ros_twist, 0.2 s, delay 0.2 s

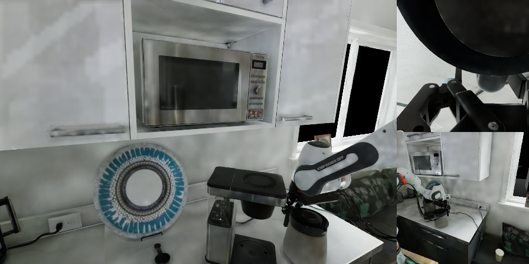R 577 -157 137, 26 -9 -96, 31 95 0, 59. Camera 133 597 650, 83 -51 -21, -52 -85 2

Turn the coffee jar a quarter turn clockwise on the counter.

twist: {linear: {x: 0.007, y: 0.000, z: 0.004}, angular: {x: 0.00, y: 0.00, z: 0.00}}
gripper: {position: 0.019}
